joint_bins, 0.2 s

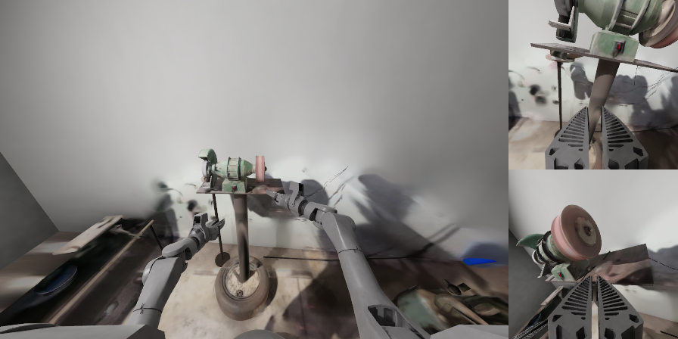R joints -60 -1 2 -99 21 -42 23, 589 -54 37, 81 55 -20, 42 -79 -45, 10. L joints 80 4 -7 -107 -9 32 -15, 510 215 -100, 90 -22 -39, -16 -97 18, 28. Base. Camera -111 23 490, 91 1 -41, 0 -100 0

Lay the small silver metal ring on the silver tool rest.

130 135 130 124 133 115 122 13 131 129 125 130 124 117 121 61 128 128 128
